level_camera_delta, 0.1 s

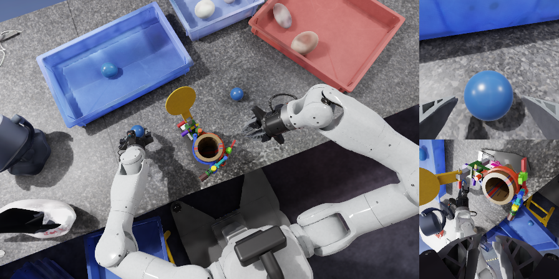R 120 846 229, -65 75 -9, 64 48 -60, 19. L -330 1213 331, -17 71 68, 97 -1 26, 77. Camera 1257, 0 97 24, 100 0 0

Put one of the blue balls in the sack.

R500500500500500500499 L498503503500500500501
